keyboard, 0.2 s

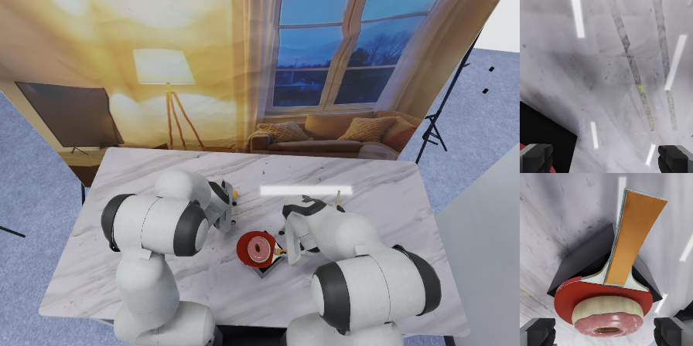R 111 1065 416, -61 79 -3, 4 -1 -100, 71. L -81 1102 557, 51 86 1, 1 -1 100, 75. Camera 1217, 2 82 57, 100 -2 0

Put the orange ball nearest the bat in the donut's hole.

R> d14 f8 w9 k2 q2 L> a3 f3 w27 j5 z2
